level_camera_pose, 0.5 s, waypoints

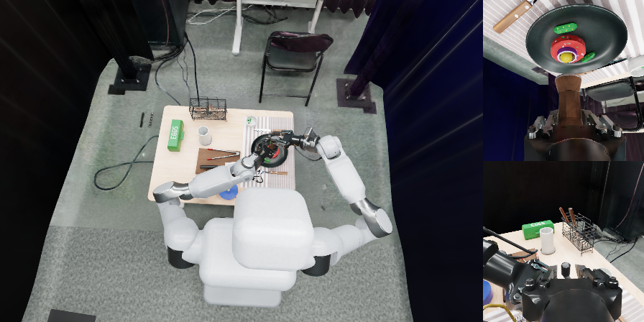R 148 1117 552, -79 47 39, 44 0 90, 31. L 181 1187 551, 54 49 68, -78 1 62, 38. Camera 1351, 1 94 35, 100 -1 0
R537779388421547539544500590031 L545797388554549568422501562038

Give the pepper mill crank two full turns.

R537780388421548539544500590006 L545797388554549568422501562000
